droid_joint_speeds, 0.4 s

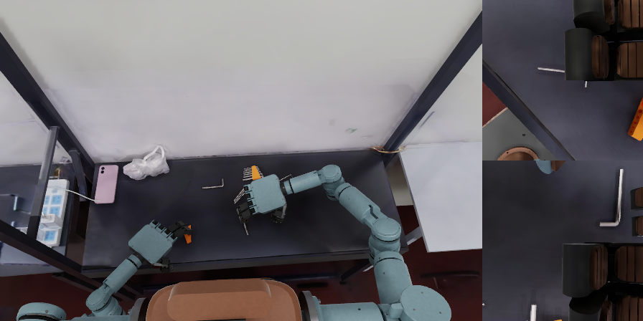R joints 152 -80 -7 31 -14 70 -123, 383 -122 59, 3 -21 -98, -23 -95 20, 75, tips -75 -64 115, -93 -150 119, -70 -164 116, -14 -82 62, 6 -92 54. L joints -70 -56 -52 119 -140 10 -50, 276 186 31, -17 5 -98, 94 -29 -18, 117, tips -80 58 118, -105 188 105, -82 202 100, -12 83 61, 8 92 53. Camera -28 -20 1284, 45 -3 -89, -5 -100 1

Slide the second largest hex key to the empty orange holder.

[-0.05, 0.00, 0.00, -0.02, 0.01, -0.02, -0.07, 0.47, 0.000, 0.000, 0.000, 0.000, 0.000, 0.000, 0.000, 0.000, 0.000, 0.000, 0.000, 0.000, 0.000, 0.000, 0.000, 0.01, 0.00, -0.04, -0.08, -0.01, -0.12, 0.00, 0.21, 0.000, 0.000, 0.000, 0.000, 0.000, 0.000, 0.000, 0.000, 0.000, 0.000, 0.000, 0.000, 0.000, 0.000, 0.000]
